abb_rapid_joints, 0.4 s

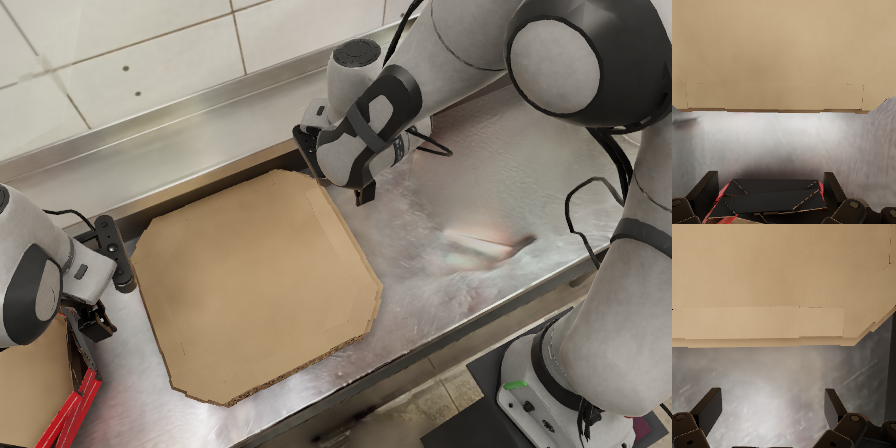R joints 14 21 -1 -138 0 159 -76, 479 -199 135, 0 0 -100, 100 -2 0, 85. L joints 53 13 -50 -150 27 157 69, 430 300 174, 0 1 -100, -100 1 0, 86. Camera 6 75 988, 42 -22 -88, -45 -89 0
T_ROB_R: MoveAbsJ [13.8,21.1,-0.7,-138.0,0.0,159.1,-76.5], vmax, fine, tool0;
T_ROB_R: g_MoveTo 85.3;
T_ROB_L: MoveAbsJ [53.1,13.0,-49.7,-150.2,26.7,156.8,68.8], vmax, fine, tool0;
T_ROB_L: g_MoveTo 86.0;

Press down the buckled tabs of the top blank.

T_ROB_R: MoveAbsJ [10.3,12.0,-0.9,-146.2,0.3,157.7,-81.6], vmax, fine, tool0;
T_ROB_R: g_MoveTo 85.6;
T_ROB_L: MoveAbsJ [53.1,13.0,-49.7,-150.1,26.7,156.8,68.8], vmax, fine, tool0;
T_ROB_L: g_MoveTo 85.9;
